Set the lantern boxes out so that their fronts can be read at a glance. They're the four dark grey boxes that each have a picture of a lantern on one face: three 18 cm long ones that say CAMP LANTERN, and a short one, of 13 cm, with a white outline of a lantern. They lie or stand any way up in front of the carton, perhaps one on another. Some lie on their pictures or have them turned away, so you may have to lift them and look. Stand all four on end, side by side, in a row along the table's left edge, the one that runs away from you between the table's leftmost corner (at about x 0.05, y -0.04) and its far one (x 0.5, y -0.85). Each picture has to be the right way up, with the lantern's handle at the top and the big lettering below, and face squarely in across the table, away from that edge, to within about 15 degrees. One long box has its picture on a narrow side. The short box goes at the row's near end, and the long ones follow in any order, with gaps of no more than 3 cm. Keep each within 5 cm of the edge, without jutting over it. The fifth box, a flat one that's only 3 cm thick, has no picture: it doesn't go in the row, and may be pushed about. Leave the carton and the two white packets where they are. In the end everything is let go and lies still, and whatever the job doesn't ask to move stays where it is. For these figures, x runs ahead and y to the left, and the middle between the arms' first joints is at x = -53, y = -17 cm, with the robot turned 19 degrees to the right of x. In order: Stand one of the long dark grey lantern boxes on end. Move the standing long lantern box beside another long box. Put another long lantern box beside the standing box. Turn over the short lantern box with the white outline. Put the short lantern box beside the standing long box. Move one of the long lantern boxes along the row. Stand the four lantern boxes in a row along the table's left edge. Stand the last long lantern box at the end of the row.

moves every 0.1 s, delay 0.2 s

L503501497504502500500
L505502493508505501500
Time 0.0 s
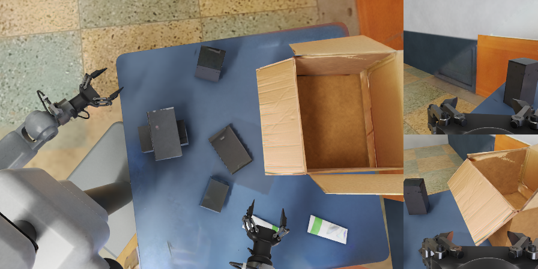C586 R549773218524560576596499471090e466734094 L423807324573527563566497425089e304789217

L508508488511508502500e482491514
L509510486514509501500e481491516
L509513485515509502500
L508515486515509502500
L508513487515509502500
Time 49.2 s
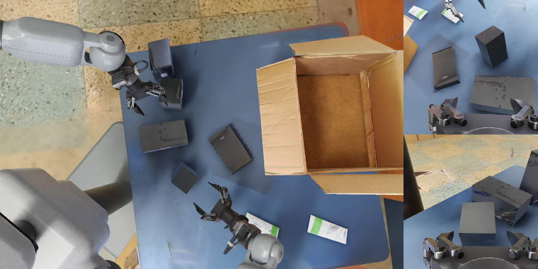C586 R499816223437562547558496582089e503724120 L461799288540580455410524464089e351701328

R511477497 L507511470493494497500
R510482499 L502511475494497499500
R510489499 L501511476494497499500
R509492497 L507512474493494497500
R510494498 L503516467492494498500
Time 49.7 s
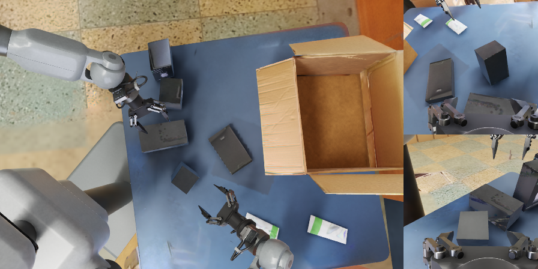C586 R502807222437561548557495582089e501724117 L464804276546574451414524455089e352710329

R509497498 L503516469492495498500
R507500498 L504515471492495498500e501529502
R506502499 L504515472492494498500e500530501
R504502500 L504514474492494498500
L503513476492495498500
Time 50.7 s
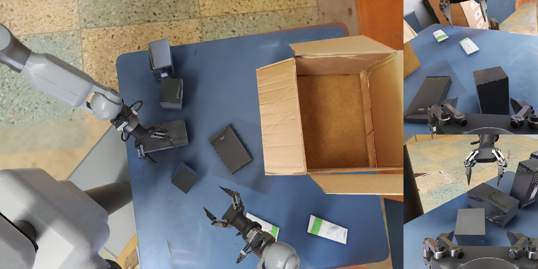C586 R506806221438562549558495581089e501724117 L468817251563555445427516433089e353732329

L502509487494495498500e496523496
L502507493496497499500e496516497
L502505495496497499500
L503505496496496498500
L501506495496497499500
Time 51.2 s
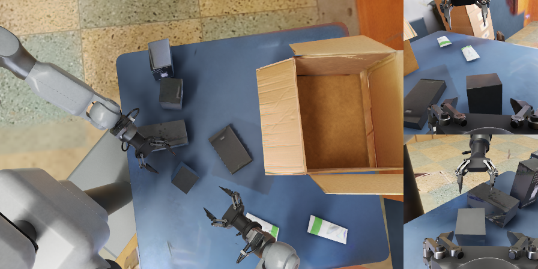C586 R506807221438562549558495581089e501724117 L469821246568548445433512427089e353741328

L500505496497497499500
L502505496496496499500
L500504495497497499500
L501504497497497499500
L501504497496497499500
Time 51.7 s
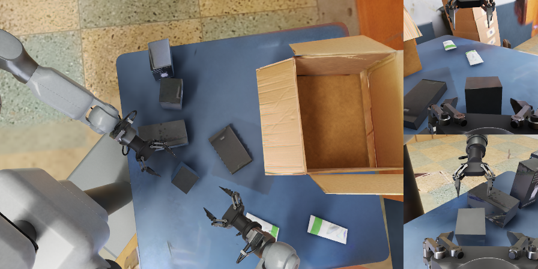C586 R506807221438562549558495581089e501724117 L470823244572543446437508423089e352745327

L500504498497498500500
L501502500
hold
hold
hold
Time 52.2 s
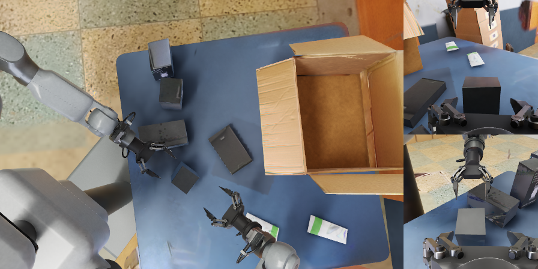C586 R506807221438562549558495581089e501724117 L470824243574541446439506421089e353748326

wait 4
L505502497
L511504494
L515507490
L518510489
L517510488
L516510489
L515509490
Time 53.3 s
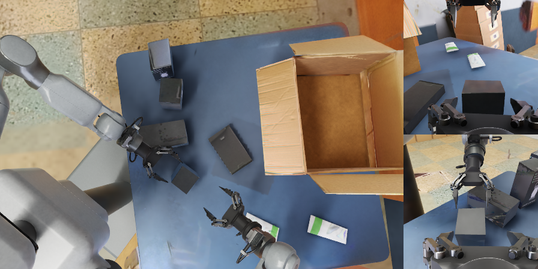C586 R506807221438562549558495581089e501724117 L478827237574540446439506421089e360753324

L514509491e512514493
L513508493e509513493
L511507493
L506504496500501500460
L502502499500501500460
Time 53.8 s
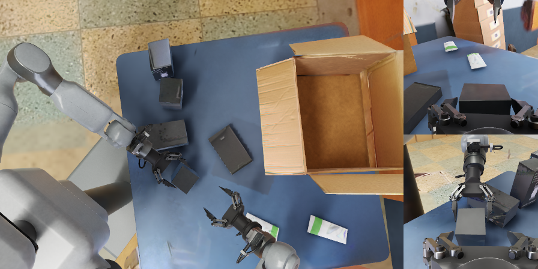C586 R506807221438562549558495581089e501724117 L484831233574540446439506421089e366758321

L500501501501500500460
L499501500501500500460
L499495500501500500460
L499489500500500500460
L500483500
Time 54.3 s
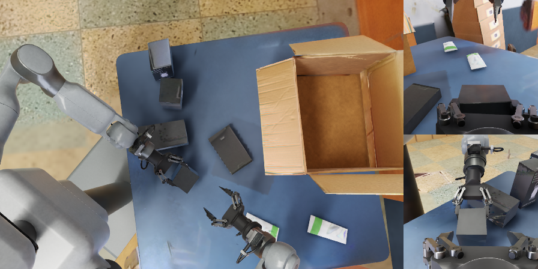C586 R506807221438562549558495581089e501724117 L485831232574541446439506421069e367758321

L501480499
L501486499
L500493499
L500497499
L500497499
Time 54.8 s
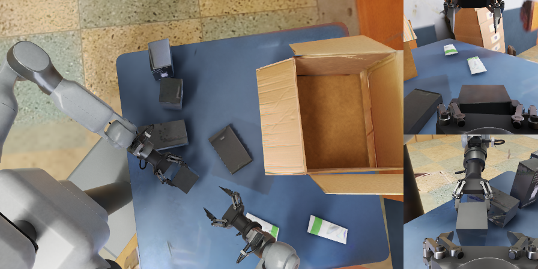C586 R506807221438562549558495581089e501724117 L485826233574541446439506421069e367756322

L500497499
L501497499
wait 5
L498487505500499500490
L496473509500497500490
L494458519500495499490
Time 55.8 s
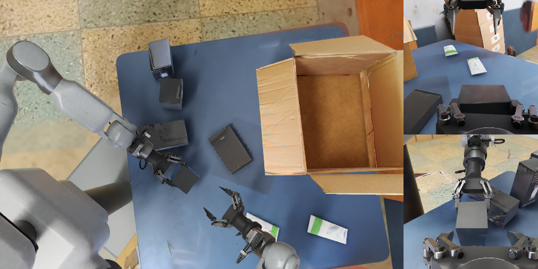C586 R506807221438562549558495581089e501724117 L484824233574541446439505421069e364754323

L489451523500494499490
L487452531500493499490e458481508
L485454532500494499490e455483504
L483460537500493500490
L483462540500493500490
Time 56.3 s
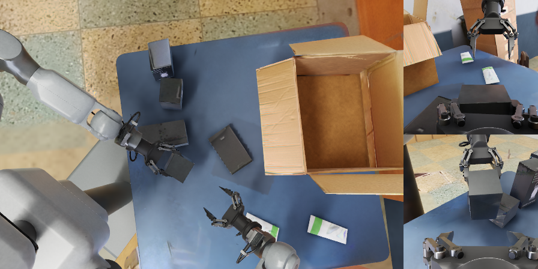C586 R506807221438562549558495581089e501724117 L479803247580541455449506414069e349744326

L484471536500494499490
L487478531500495499490
L487482528500495500490
L492487520500497500490
L492487520500497500490e479497494
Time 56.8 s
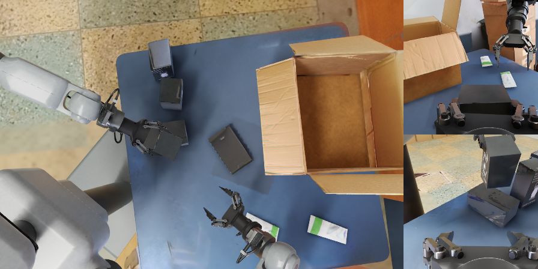C586 R506807221438562549558495581089e501724117 L472789265584541465459506409069e330736326

L489485525500496500490e474496492
L488482532500495499490
L492488520500497500490
L492488521500496500490
L489485525500496500490
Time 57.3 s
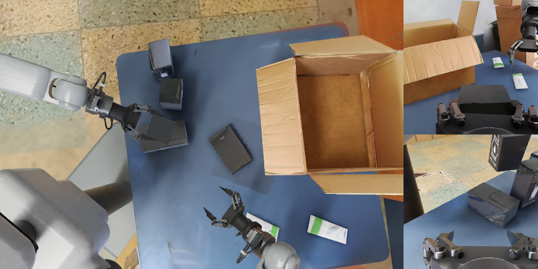C586 R506807221438562549558495581089e501724117 L467782277586541470465506407069e319732322

L488482533500495500490
L492487522500497500490
L492490524501496500490
L489490529500495500490
L487487535500494500490
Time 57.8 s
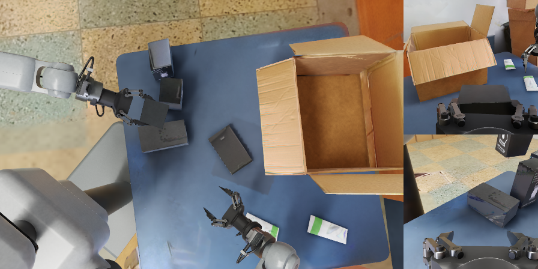C586 R506807221438562549558495581089e501724117 L462776288588541475470505405069e310729318

L492493523500497500490
L492496524501497500490
L488498530500496500490
L486498538500494500490e484502488
L486501537500494500490e486503489
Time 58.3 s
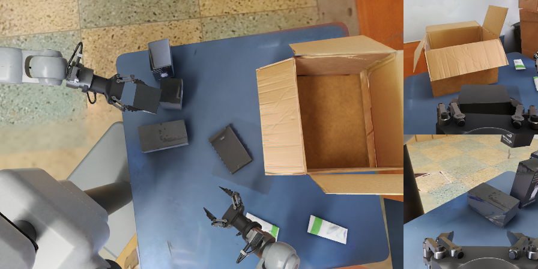C586 R506807221438562549558495581089e501724117 L457772301589541481477505403069e303727314

L486505537500494500490
L487507536501495500490
L486509535501495500490
L486512535500494500490
L487513530499495501490
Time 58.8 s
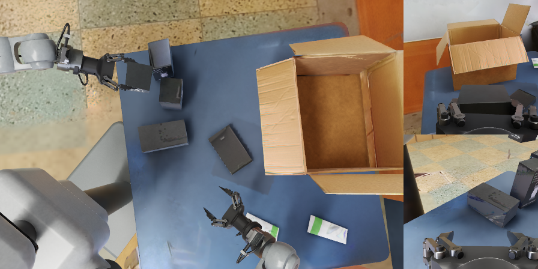C586 R506807221438562549558495581089e501724117 L451773318591540489485506401069e297727310

L488517527500495501490
L488522528500495500490
L490520521500496501490
L491523518500496501490
L493528517500496500490
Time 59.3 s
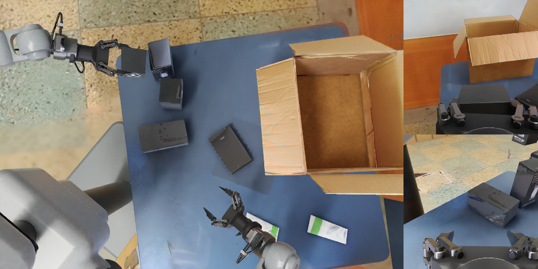C586 R506807221438562549558495581089e501724117 L445781331591541496493506400069e296727308

L493527513499496501490
L494526512499496501490
L494529514500496500490
L493526511
L494525509500497501490
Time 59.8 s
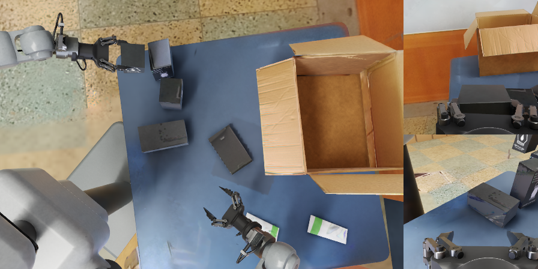C586 R506807221438562549558495581089e501724117 L443792338592540502500506400069e297729309

L496527511500497500490
L494536509499497501490e505513503
L494535510500496501490e505514502
L496531507500496501490
L497530505500497501490
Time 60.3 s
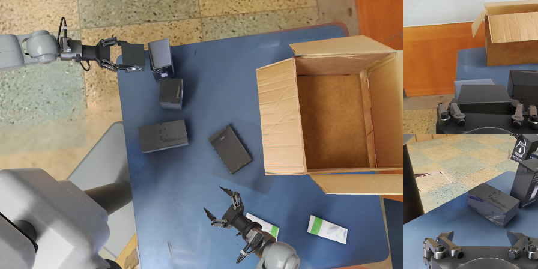C586 R506807221438562549558495581089e501724117 L441806342591540507505505400069e299733311

L496528504500497500490
L496528504500497501490
L496526504
L497523503500498500490
L496522504
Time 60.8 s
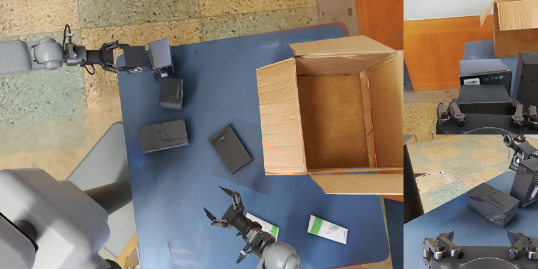C586 R506807221438562549558495581089e501724117 L441818344591541511510505401069e303737312

L496520502500498501490
L497512503
L498510501
L499511502
L498511501
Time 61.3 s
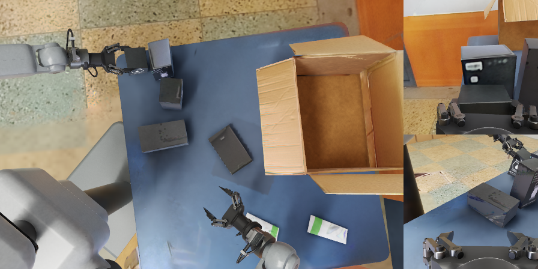C586 R506807221438562549558495581089e501724117 L440825345590540514513505401069e305740313

L497509501
L498509501500499500490
L498509501e500507498
L498509500
L498508501
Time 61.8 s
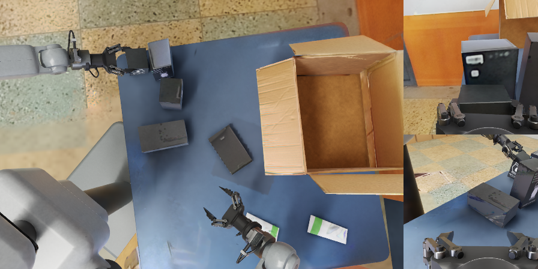C586 R506807221438562549558495581089e501724117 L440829345590540514513505401069e307742314

L499505501
L499502501
hold
hold
hold
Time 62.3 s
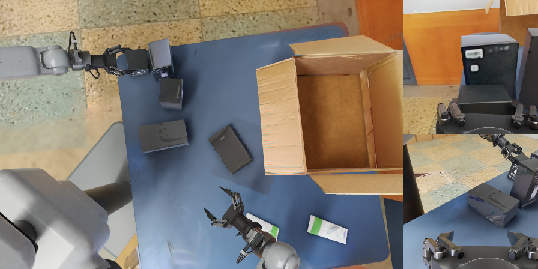C586 R506807221438562549558495581089e501724117 L440831345590541515514505401069e307744313

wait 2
L499502501
L499503500
L500503500500500500521
L500501499500500500521
L499501499500500501519
L499502499500500501506
hold
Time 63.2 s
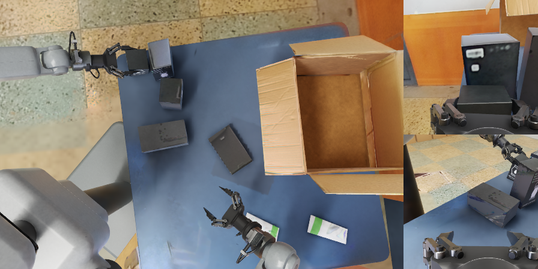C586 R506807221438562549558495581089e501724117 L440831345590540515514505401089e307744313

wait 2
L491497498
L483493497
L474488496
L471484493
L481490495
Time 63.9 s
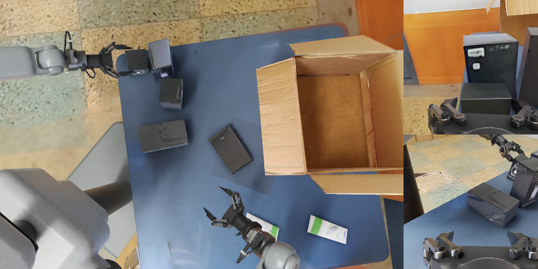C586 R506807221438562549558495581089e501724117 L434829345590541515514506401089e302740311

L486486494501502502500
L485479492502504503500
L488470495505506505500
L497468493506509506500
L509466491508511507500
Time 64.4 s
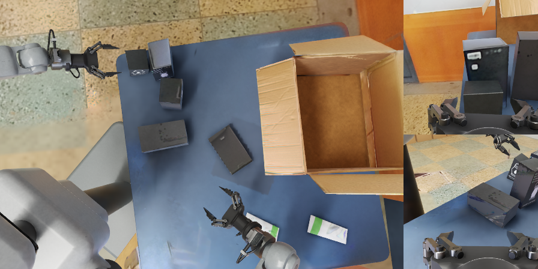C586 R506807221438562549558495581089e501724117 L424821342588546512508510401089e294733306

L515468491509512509500
L522470487509513509500
L525474487510513509500
L526479484510513510500
L526480484509513510500
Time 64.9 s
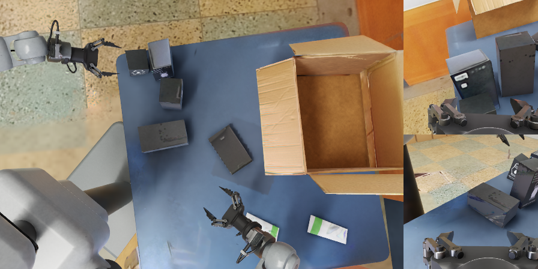C586 R506807221438562549558495581089e501724117 L430808337580560502484524404089e294730307

L525481484509513509500
L524483486510512509500e525510518
L524486486509512510500e529510519
L525487485509513510500
L523489487509513510500
